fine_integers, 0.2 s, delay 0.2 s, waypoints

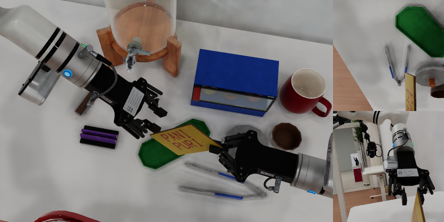R 296 -92 187, 21 97 -15, 97 -23 -11, 3. L 327 20 211, -23 -77 -60, 97 -22 -10, 26. Camera 115 -27 754, 39 5 -92, 12 -99 0
29624,-9202,18742,-15347,-11000,-12019,347,32723,1958,21080,18628,15721,-10290,2644

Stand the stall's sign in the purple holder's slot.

29595,-9068,19187,-15213,-11007,-12069,0,32741,1973,21083,18631,15701,-10283,2638
